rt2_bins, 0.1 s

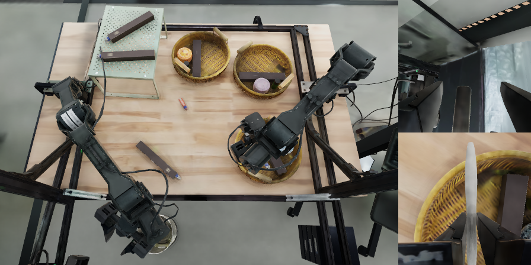R -197 -192 98, 26 10 -96, 47 -88 3, 9. L -514 232 87, -64 49 -60, -60 -80 -2, 55. Camera -438 -11 854, 34 0 -94, 0 -100 0

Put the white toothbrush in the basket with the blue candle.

0 128 129 128 128 128 128 255 128 128 128 128 128 128 77
